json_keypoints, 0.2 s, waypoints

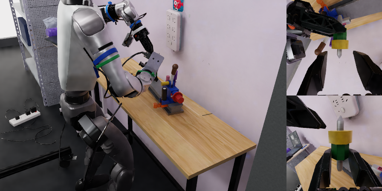R 274 68 177, 54 84 4, 76 -48 -44, 26. L 271 83 232, 41 -42 -81, 44 87 -22, 43. Camera -87 -875 585, 28 83 -48, 95 -32 0
{"right": {"points": [208.7, -32.4, 172.4, 256.5, 79.1, 186.8, 291.5, 57.3, 166.7]}, "left": {"points": [222.5, 132.9, 329.7, 285.3, 110.2, 225.2, 257.6, 55.6, 239.2]}}

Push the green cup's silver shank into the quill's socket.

{"right": {"points": [209.0, -32.5, 172.6, 266.6, 72.9, 181.3, 281.8, 63.4, 172.5]}, "left": {"points": [226.0, 129.4, 325.5, 288.9, 108.7, 220.5, 260.9, 53.4, 233.8]}}
